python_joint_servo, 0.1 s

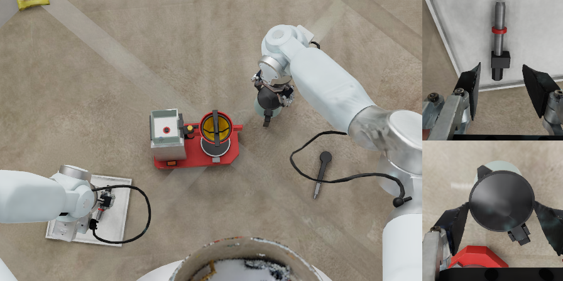R joints -5 73 -48 41 146 -18 61, 552 -178 71, 0 0 -100, -70 -71 0, 66. L joints -18 -53 121 -88 64 -5 18, 353 265 43, 16 -7 -98, 41 91 0, 42. Camera 102 24 1435, 25 -3 -97, -11 -99 0
right.servo_j([-0.095, 1.267, -0.843, 0.716, 2.549, -0.309, 1.060])
right.gripper.move(0.066)
left.servo_j([-0.318, -0.931, 2.104, -1.527, 1.118, -0.083, 0.313])
left.gripper.move(0.042)

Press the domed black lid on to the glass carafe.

right.servo_j([-0.097, 1.275, -0.845, 0.702, 2.545, -0.315, 1.054])
right.gripper.move(0.024)
